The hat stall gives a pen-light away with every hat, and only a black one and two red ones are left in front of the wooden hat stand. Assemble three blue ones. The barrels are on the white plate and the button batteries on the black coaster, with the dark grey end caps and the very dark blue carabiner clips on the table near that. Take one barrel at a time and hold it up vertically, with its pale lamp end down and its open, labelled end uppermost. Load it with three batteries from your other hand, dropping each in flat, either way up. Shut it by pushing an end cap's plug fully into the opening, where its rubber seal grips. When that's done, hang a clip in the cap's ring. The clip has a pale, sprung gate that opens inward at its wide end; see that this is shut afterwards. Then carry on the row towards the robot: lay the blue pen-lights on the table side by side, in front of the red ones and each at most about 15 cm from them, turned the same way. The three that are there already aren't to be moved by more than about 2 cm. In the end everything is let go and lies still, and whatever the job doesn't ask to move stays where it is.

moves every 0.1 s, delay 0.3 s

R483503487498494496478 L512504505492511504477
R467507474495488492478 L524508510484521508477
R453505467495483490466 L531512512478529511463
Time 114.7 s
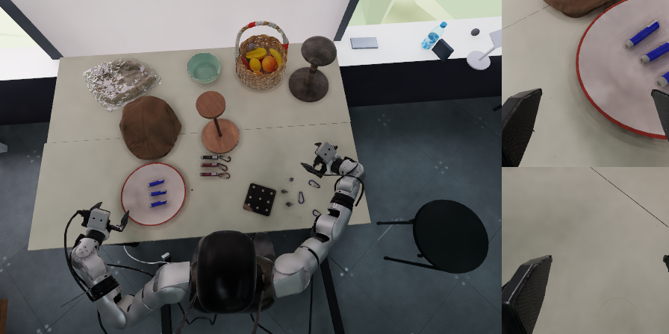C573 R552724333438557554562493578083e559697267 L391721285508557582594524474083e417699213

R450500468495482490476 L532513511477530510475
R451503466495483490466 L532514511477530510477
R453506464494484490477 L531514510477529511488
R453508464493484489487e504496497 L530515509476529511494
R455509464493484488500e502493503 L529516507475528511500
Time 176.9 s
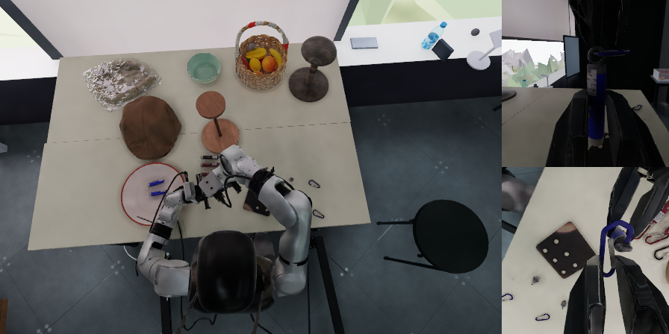C573 R485700300488599489439501579011e523645273 L482709302594474522524502403012e426716246

hold
R502500500
R505500501
R507500502
R508500502
R506501501
R503501501
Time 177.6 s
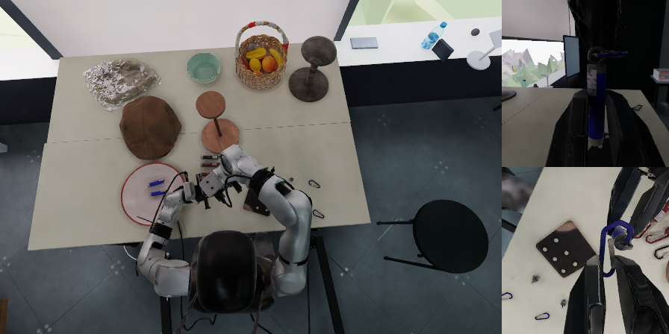C573 R486700300488599489438501579011e523645273 L482709302594474522524502403012e426716246

hold
hold
hold
hold
R501500500500500500514
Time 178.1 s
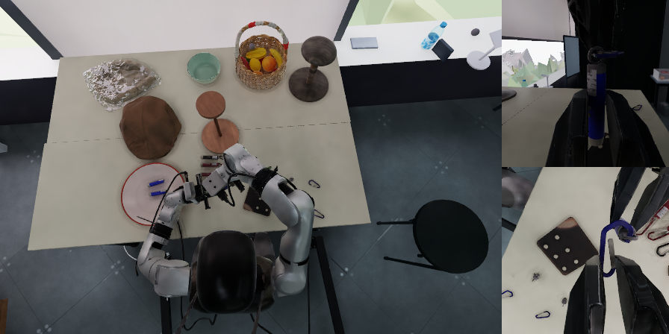C573 R487700300488599489438502579011e524645273 L482709302594474522524502403012e426716246

R501500500500500500511
R500500500500500500508
hold
hold
hold
hold
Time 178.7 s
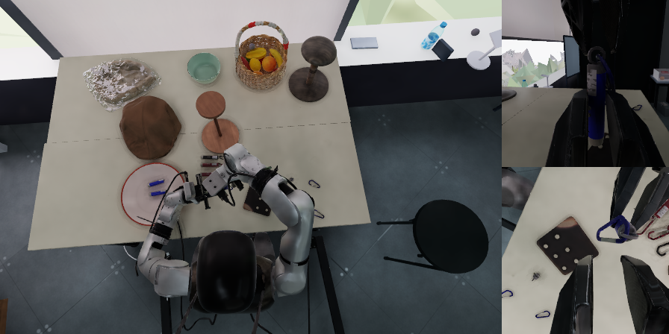C573 R487700301489599489438502579021e524645273 L482709302594474522524502403012e426716246

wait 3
R509490505499501500500
R518480511499502501500
R526496510499508504500
R528519505499513507500
R529537498497516508500 L502507504502497512490
R528542495496517508500 L503514507503495524490
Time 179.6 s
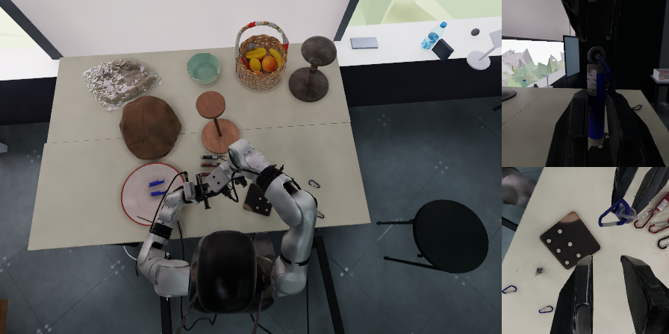C573 R491697303487598488441502580021e527646273 L482709302594474522524502403012e426716247

R528543495496517508500 L505520508504495533490
R528543495497517508500 L505521508504495535490
R527542496497517508500e535526498 L504522509504494535490
R526541496497517509500e534529497 L503523509504493535490
R524538498498516509500 L503524510503493535490
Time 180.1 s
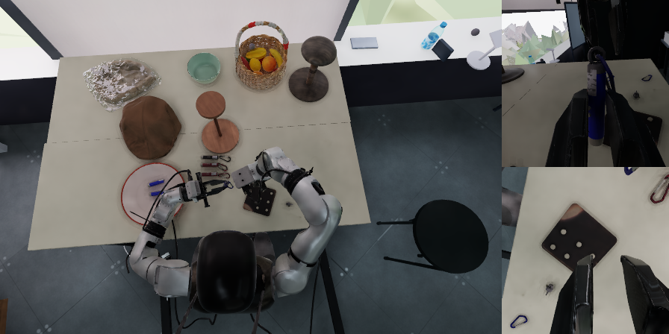C573 R505711303471595489464500593021e541650273 L482713304597499526526512404012e421711248

R522536499500515509500 L501524510503492536490
R519533498500513509500 L499525510503492536490
R518531499499513508500 L497526510504492537490
R511526501500507505500 L495527511504491537490
R507524502501502503500e506521501 L495527511504491537490
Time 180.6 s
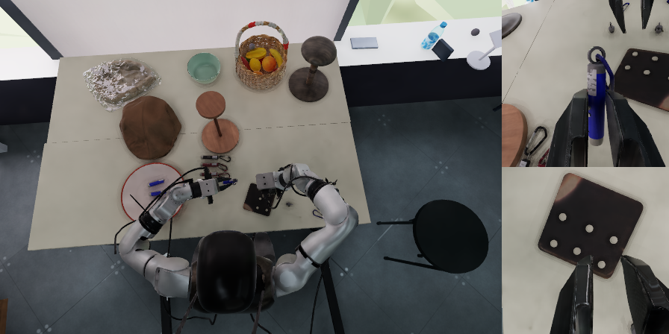C573 R519732301456590495495503600021e555663272 L485721308580549535521532408012e419701258

R501513502e504514500 L492526510503490537490
R497502503503498502500 L489523510504490537490
R495495504503499502500 L485525510503491528490
R496497501 L482527511503492520490
R495498500 L476522510503494510490
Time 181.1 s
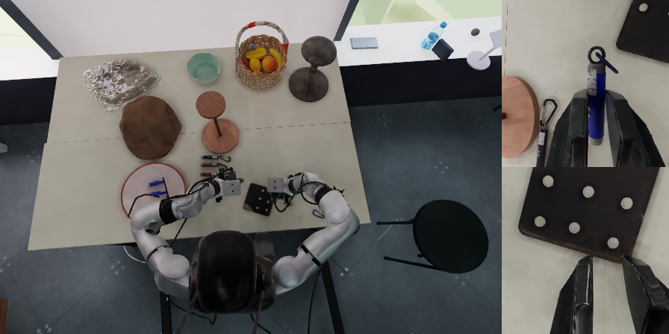C573 R524742301453588498501503600021e558671271 L487729311543580543506544411012e428695272

R494498500 L476514508503497504490
R496499500 L472509507503498501490
R497499500 L476506506503500500490
R498500499 L478505506504500500490
L479505506504500499490
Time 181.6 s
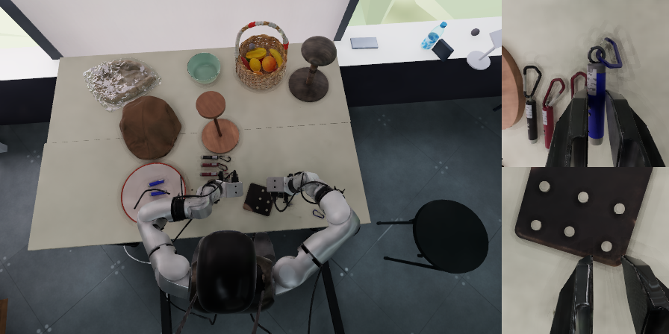C573 R523741302452588499501502600021e559670271 L477739312525586544504545411012e430694274

L481506506504500499490
L482506506503500500490
L486505507503500500490
L486506507503499501490
L491503507503499501490
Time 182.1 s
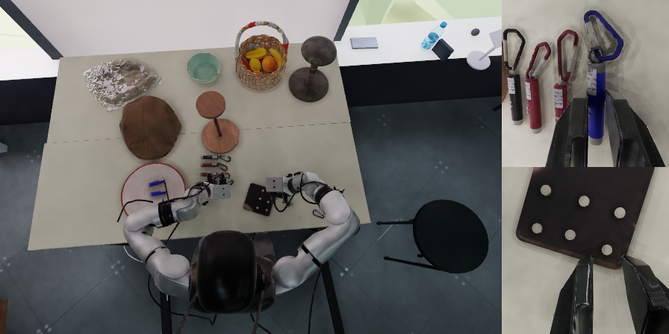C573 R522741302451587499501502600021e559670271 L469743311526586544504545411012e423694268

L493500507503499501490
L494499506502498501490
L494499505502498501490
L494499505502498501490
L494499505502498501490
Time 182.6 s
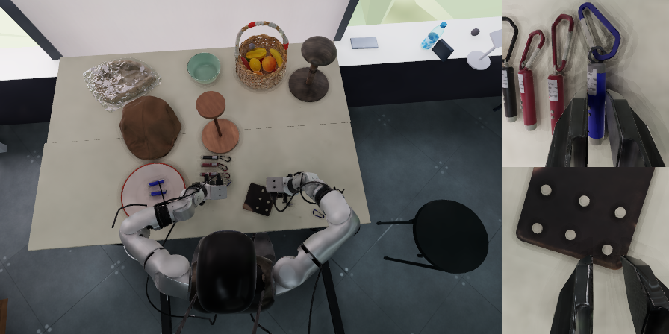C573 R523741302451587499501502600021e559670271 L467744311527585545503546411012e421694266

L495499504
L496499503
L497499502
hold
hold
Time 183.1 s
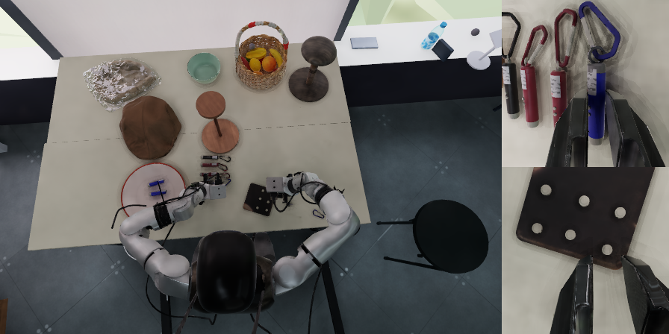C573 R523741302451587499501502600021e559671271 L466744312526585546504547412012e421694266

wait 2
L501498503500500500514
L500497505501500500512
L501498504500501500509
hold
L499485495
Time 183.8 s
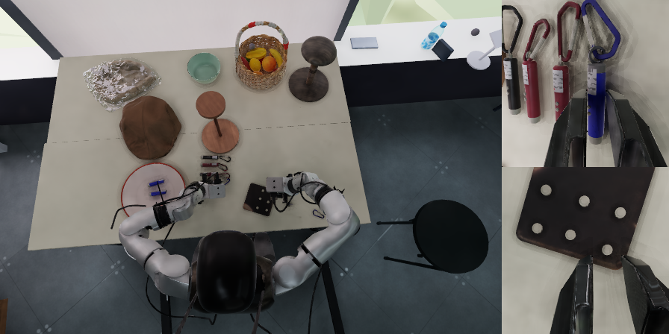C573 R522741302451587498501502600021e559671271 L465744313525585547505548412018e420694266

L497470490
L479468487493499499500
L464476486487497498500
L449485488481496498500
L447489488479496496500
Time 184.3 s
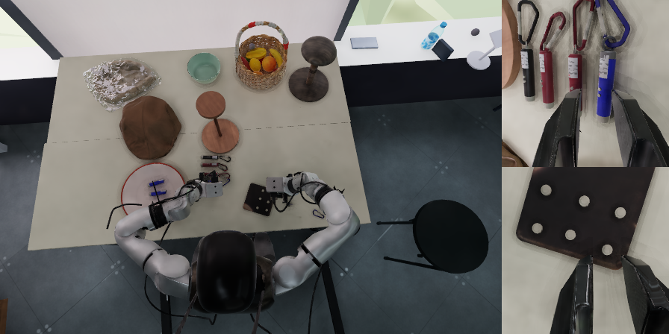C573 R522741302451587498501502600021e559671271 L461737312524585546505546412023e418689263

L444492489477496496500
L441492489477495496500
L443493490478495496500
L443493492478494497500
L460503495486496498500
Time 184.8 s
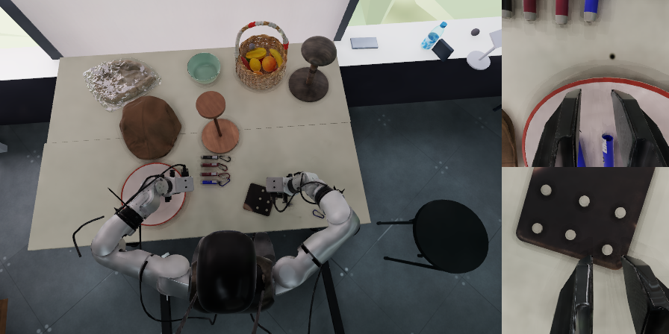C573 R522741302451587498501502600021e559671271 L438732307523595523512521403023e412679255

L475516496492498498500
L489514496
L496507498
hold
hold
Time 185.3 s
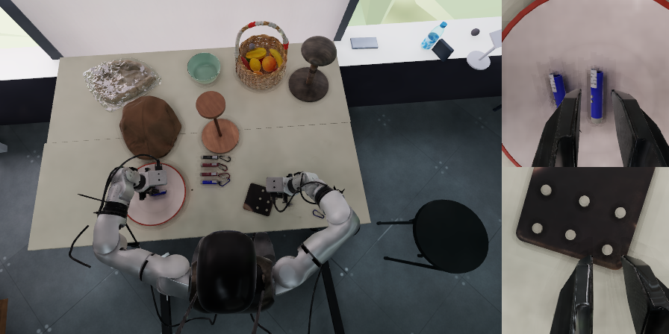C573 R522741302451587498501502600021e559671271 L421733304526597503518499402023e412680256

hold
R498503501 L499509498500499500500
R496505501 L498515497500498500500
R495506502 L499517498500498500500
R496504503 L500514500500498499500
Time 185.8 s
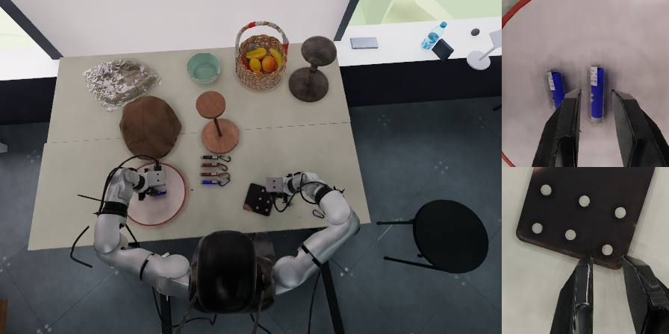C573 R522741301451587498500502600021e558671271 L420735304526597503518498402023e412681256

R497502503 L500509501
R498502502 L500508501
R499503502 L500508500
R499503502 L500508500
R499501503500500500493 L500507500
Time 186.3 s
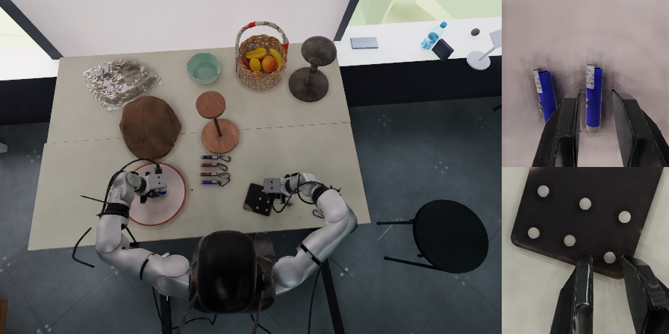C573 R521744301452588498500502600021e557672273 L419741303526597503521497402023e412683256

R499501502500500500493 L501508501
L501508500
L500505500
L500502500
R499500499500501500485
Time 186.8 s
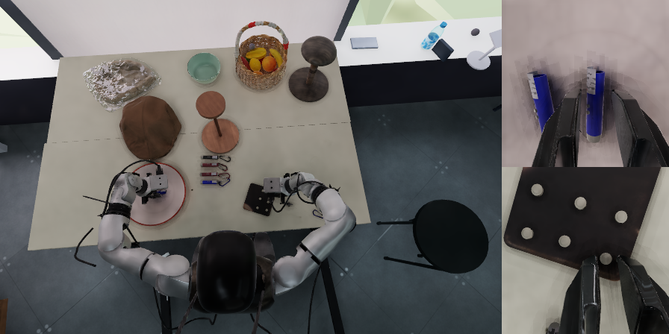C573 R521744302452588498500502600015e557673273 L419744303527596503521497402023e413684256

R499500499500501500485
R500501498499500500493 L501501500500500500477
R501500500499500500493 L501501500500500500477
R501500500499500500493 L501501500500500500488
L500501500500500500489
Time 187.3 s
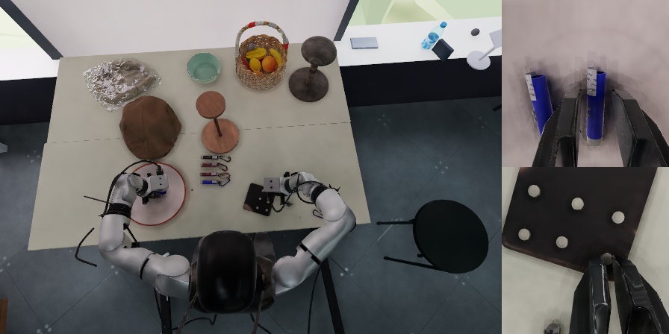C573 R521744303452588499500501600007e557673273 L419744303526596503521497402013e413685257

L500500500500500500489
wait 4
L502481500
L504461500
R497482500 L521455498506496487490
R495464500 L538461498513493472490
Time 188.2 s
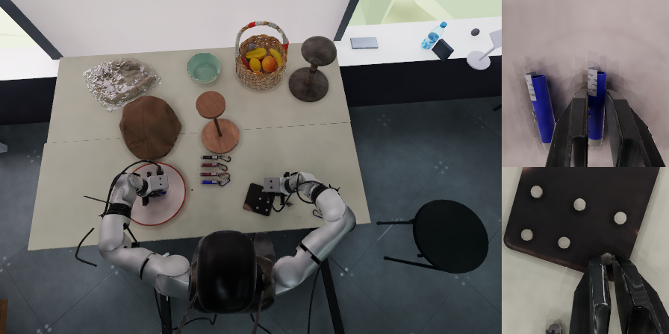C573 R521744302452588498500502600007e557671273 L418743303525597503522498402012e412684255

R484450502501497500493 L553467497518491462490
R475449501501495500493 L563465503522491458490
R467449501500493501493 L566463504523491457490
R465448502500494501493 L566462504523490456490
R465448503501494501493 L563461503523490457490
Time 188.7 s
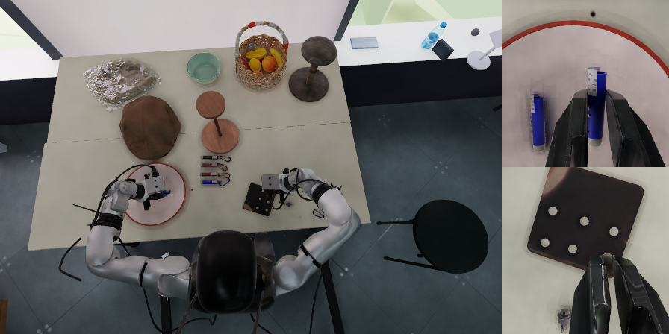C573 R518733302453588497498503600007e557666271 L429732300550585518531502405012e409678248

R465447504501495501493 L561461502523489457490
R465446504501495501493 L559462500523489457490
R465445506502495502493e479484504 L557465497521490458490
R465455505502496502493e479489505 L552469495521491461490
R465464504503497503493 L547472495520491464490e528573494
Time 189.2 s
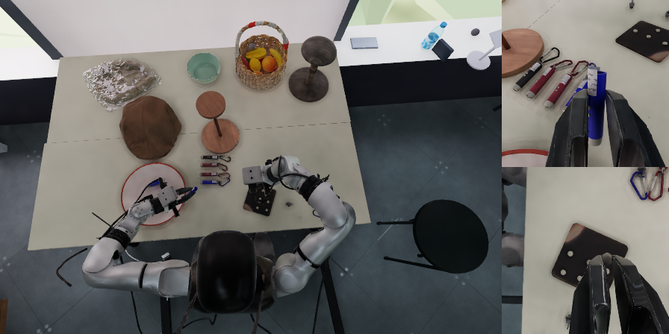C573 R502709302455588489485504599007e549655272 L459720300582524552552505415012e410685241

R468481502503499502493 L538479500513495478490
R470492501503500502493 L529484507507498492490
R481497502503501502493 L516491506503501501490
R490495503503501502493 L509495499
R497494505503502502493 L503498497
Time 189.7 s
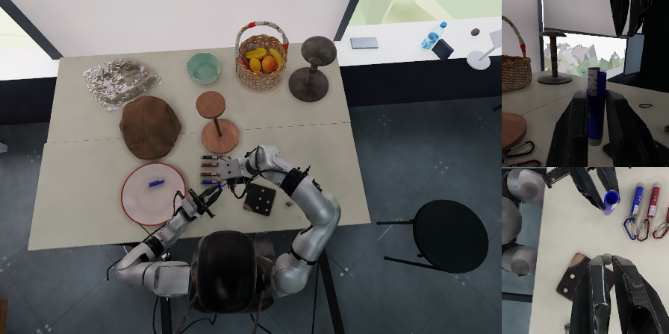C573 R488700301455588486480505598007e540651275 L478711302575475562564499423012e416707240

R498494504503501502493 L503496496
R498494504503501502493 L503496496
R498494504503500502493 L503496496
R498495503 L502497497
R499496502 L501499498
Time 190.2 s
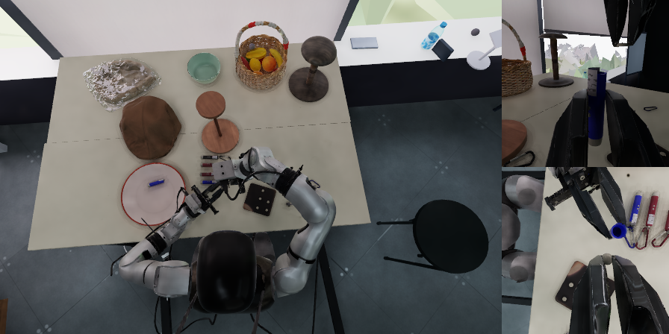C573 R486700301455588487481505598007e538651275 L480710303575476562563499423012e417708242

R500497502
R500498501
hold
hold
hold
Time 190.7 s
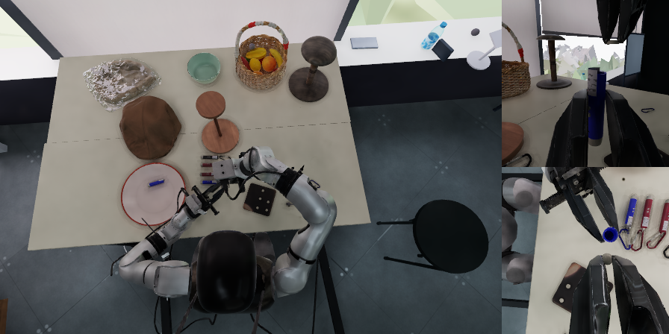C573 R486698301453588488481503598007e538651275 L480709302575475561563499422012e417708242

hold
R497504500
R494508500
R492510499
R493510498
R494508498
R494508498
R493507498
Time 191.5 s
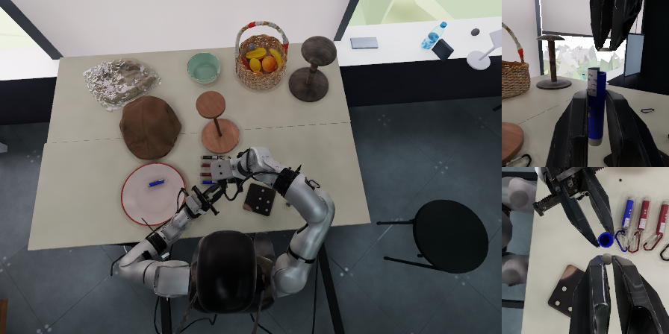C573 R484700302453588490481501598007e537651276 L480709302575475561563499422012e417708242

R492507498
R495505499
R498503499
R499502499
R499502498
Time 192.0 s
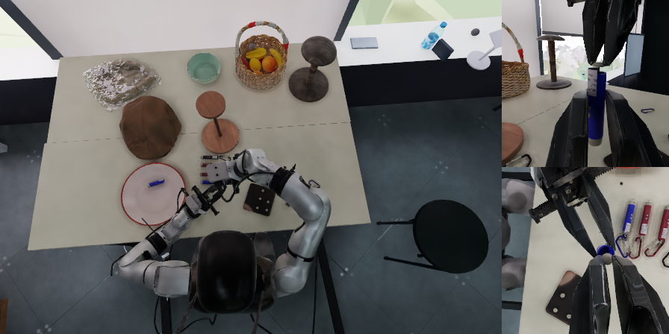C573 R482702302453588490480501598007e536652277 L480709302575475561563499422012e417708242

R499502498
R500502498
R500502498
hold
hold
hold
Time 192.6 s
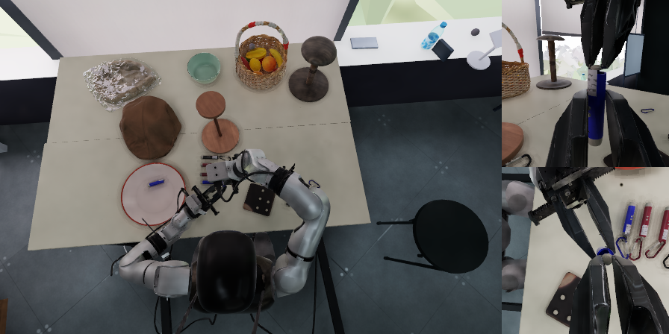C573 R481703302453588489480502598007e535652277 L480709302575475561563499422012e417708242

hold
hold
R499500500
R499499501
hold
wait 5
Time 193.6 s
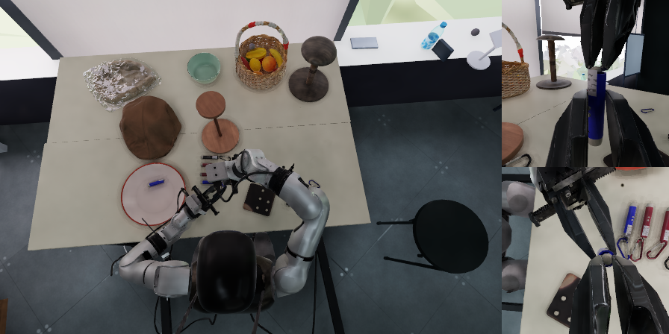C573 R481703302453588489481502598007e535652277 L480709302575475561563499422012e417708242

hold
hold
R500500500500500500514
R500500500500500500511
R500500500500500500508
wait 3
R516498501500501500500
R533495502
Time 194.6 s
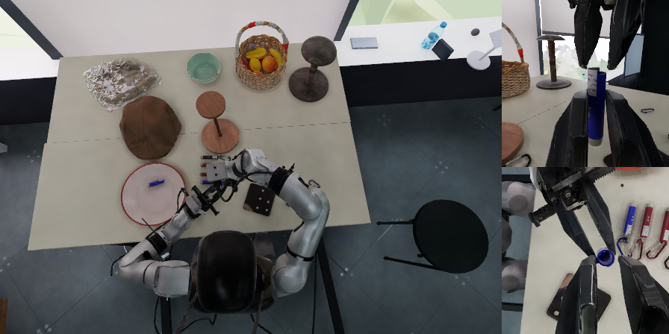C573 R481703302453588489481502598017e536652277 L480709302575475561563499422012e417708242

R540514494500504499500
R535535486501505498500
R529550479500505498500
R528553478500505499500
R527553478500505499500
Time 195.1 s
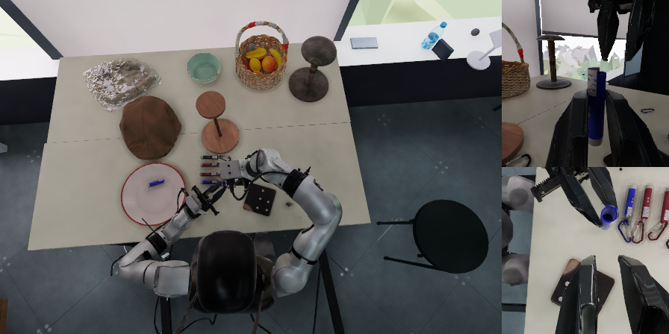C573 R492706301451587491487502599017e545654274 L480709302575475561563499422012e417708242

R527552478501506499500
R525550479501505499500e522526491
R523547481501505500500e519527491
R516538488
R509528494
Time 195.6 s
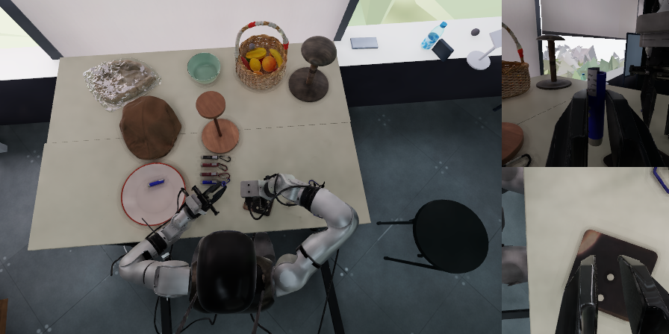C573 R505729292452588496499504600017e556663271 L480709302575475561563499422012e417708242

R504517496
R501508497
R499502497
R499502496
R499501496
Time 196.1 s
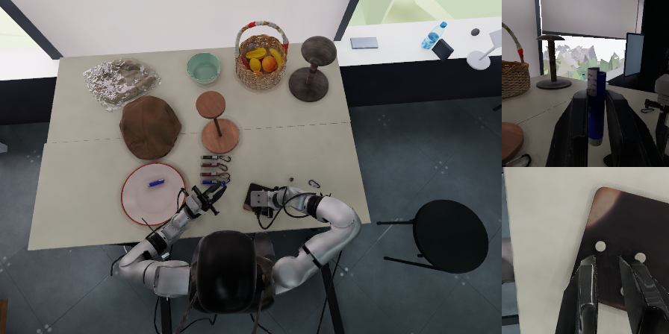C573 R510740290452588499502502600017e560670270 L480709302575475561563499422012e417708242

R499501496
R500501496
R500501498
hold
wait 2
R497503499
